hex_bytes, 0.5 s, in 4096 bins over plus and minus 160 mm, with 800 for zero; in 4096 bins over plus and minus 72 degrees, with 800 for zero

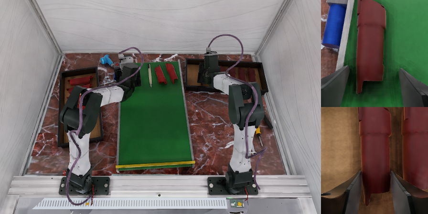R 246 920 725, 5 68 74, 100 1 -7, 37. L -148 890 693, -11 49 86, 99 -1 13, 64. Camera 952, 1 86 51, 100 -1 0

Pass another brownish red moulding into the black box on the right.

80C7E97F38087FB7FAD097F98087FD80080080048C
